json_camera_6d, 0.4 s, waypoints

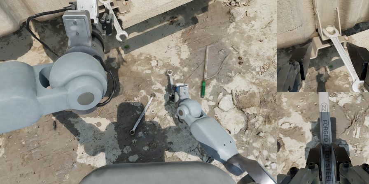R 197 5 1195, -6 -24 97, 99 -9 4, 14. L -113 -222 579, -4 -69 72, 100 -4 2, 50. Camera 1185, 0 -36 -93
{"right": {"position": [0.197, 0.005, 1.195], "rotation": [-0.080, -0.966, -0.245, 0.995, -0.094, 0.043], "gripper": 0.014}, "left": {"position": [-0.113, -0.222, 0.579], "rotation": [-0.017, -0.722, -0.691, 0.999, -0.040, 0.017], "gripper": 0.050}}

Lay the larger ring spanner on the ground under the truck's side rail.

{"right": {"position": [0.169, -0.128, 1.250], "rotation": [-0.063, -0.969, -0.240, 0.997, -0.071, 0.025], "gripper": 0.000}, "left": {"position": [-0.113, -0.223, 0.578], "rotation": [-0.018, -0.723, -0.691, 0.999, -0.040, 0.016], "gripper": 0.050}}
